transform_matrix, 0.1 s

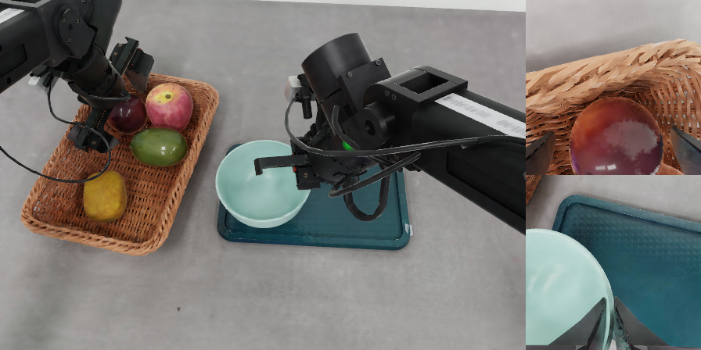R 401 -61 97, 32 27 -91, 26 -95 -19, 5. L 532 209 43, 30 -5 -95, 89 -34 30, 84. Camera 72 -20 608, 54 2 -84, 4 -100 0
right matrix: 0.909 0.263 0.322 0.401 0.177 -0.946 0.272 -0.061 0.376 -0.190 -0.907 0.097; gripper: 0.005
left matrix: 0.341 0.889 0.304 0.532 0.938 -0.344 -0.046 0.209 0.063 0.301 -0.952 0.043; gripper: 0.084

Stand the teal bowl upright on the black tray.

right matrix: 0.903 0.277 0.328 0.441 0.185 -0.940 0.286 -0.067 0.387 -0.198 -0.900 0.083; gripper: 0.001
left matrix: 0.344 0.888 0.306 0.533 0.937 -0.346 -0.048 0.208 0.063 0.303 -0.951 0.043
